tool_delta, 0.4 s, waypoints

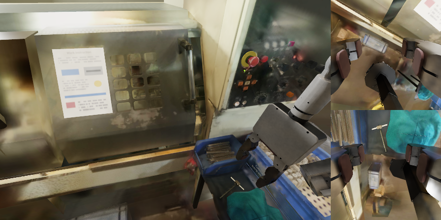R 338 560 352, -11 99 5, 29 8 -95, 101. L -504 308 294, 0 95 31, 78 -20 60, 102. Base. Camera 797, 0 60 80, 100 0 0

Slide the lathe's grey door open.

R500500500500500500500 B506494511
